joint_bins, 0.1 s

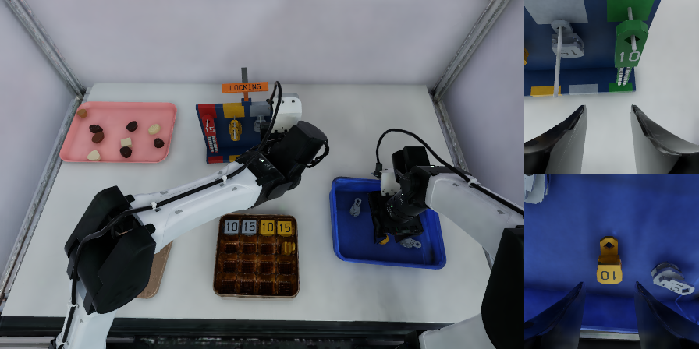R joints -1 96 55 -44 -1 -6, 262 -313 37, 10 1 -100, 9 -100 0, 41. L joints -50 127 101 -12 -44 -29, 447 -60 145, 90 2 -44, 3 -100 2, 40. Camera 27 -23 737, 49 1 -87, 1 -100 0

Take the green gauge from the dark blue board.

128 129 128 129 128 128 113 128 131 133 127 128 128 114
